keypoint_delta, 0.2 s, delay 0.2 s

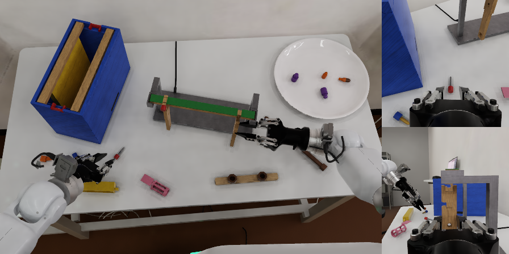R 138 955 417, -98 2 18, 18 1 98, 30. L -241 1022 353, 34 74 58, 86 0 -51, 31. Camera 1081, 0 91 40, 100 0 0

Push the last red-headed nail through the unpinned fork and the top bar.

R501500502505499533495498474 L500500500499500500499501500
